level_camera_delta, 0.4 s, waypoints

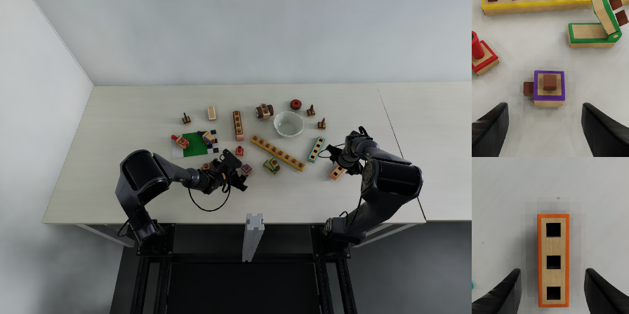R 409 869 438, 17 97 17, 70 0 -72, 51. L 8 880 419, 50 72 48, 70 0 -71, 62. Camera 934, 0 88 48, 100 0 0

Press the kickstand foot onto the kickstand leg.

R508538505500499500501 L500500500500500500501
